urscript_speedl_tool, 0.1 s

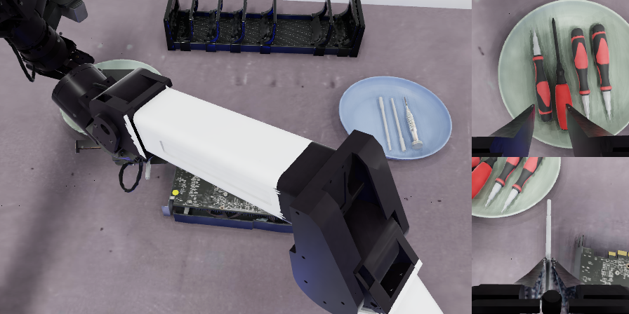R -134 541 415, -4 84 54, 100 1 6, 5. L -269 536 553, 16 94 31, 87 2 -49, 30. Camera 621, 0 81 59, 100 0 0

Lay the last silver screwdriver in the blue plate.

speedl(in_tool([0.032, 0.143, 0.003, -0.04, -0.03, 0.05]), a=5) # right
rq_move(255) # right
speedl(in_tool([-0.030, 0.078, -0.018, -0.15, 0.00, 0.37]), a=5) # left
rq_move(167) # left
